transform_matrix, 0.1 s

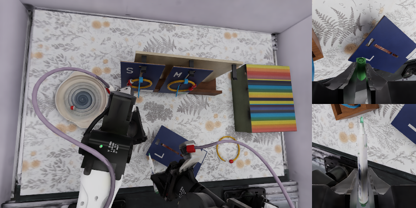R 166 117 185, 39 51 -77, 5 -85 -53, 11. L 290 163 158, 18 -38 -91, 21 -88 41, 11. Camera 315 218 702, 12 -19 -97, -1 -98 19
right matrix: 0.921 0.053 0.386 0.166 -0.164 -0.846 0.507 0.117 0.354 -0.530 -0.771 0.185; gripper: 0.011
left matrix: 0.960 0.213 0.182 0.290 0.268 -0.885 -0.381 0.163 0.079 0.415 -0.907 0.158; gripper: 0.011

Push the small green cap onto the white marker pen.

right matrix: 0.915 0.061 0.400 0.168 -0.173 -0.834 0.524 0.125 0.365 -0.549 -0.752 0.185; gripper: 0.000
left matrix: 0.961 0.217 0.174 0.274 0.270 -0.873 -0.407 0.157 0.063 0.438 -0.897 0.164; gripper: 0.000
